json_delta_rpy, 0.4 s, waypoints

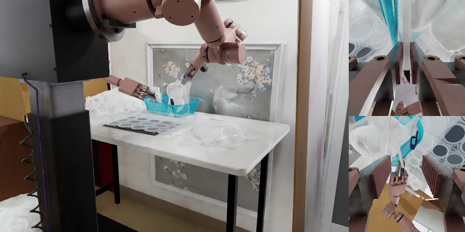R 568 -82 209, 17 68 -71, -84 -28 -47, 39. L 588 120 102, 27 -91 -32, 73 -2 68, 9. Camera -573 -794 358, 80 55 -24, 56 -83 -1

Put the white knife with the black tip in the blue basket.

{"right": {"position": {"x": 0.1, "y": 0.1, "z": 0.1}, "grip": 0.49}, "left": {"position": {"x": -1.2, "y": -0.9, "z": -0.7}, "rotation": {"roll": -0.1, "pitch": 0.2, "yaw": -0.1}, "grip": 0.27}}
